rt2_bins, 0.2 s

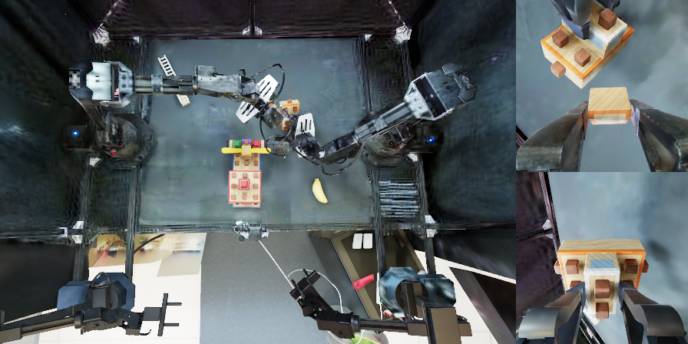R 35 -126 110, 71 35 -61, -64 -6 -77, 31. L 70 -50 157, 11 -43 -90, -63 66 -40, 30. Camera -310 -5 1035, 19 -1 -98, -1 -100 1

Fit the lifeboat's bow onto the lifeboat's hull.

0 125 128 128 122 118 143 178 107 129 134 119 132 126 180
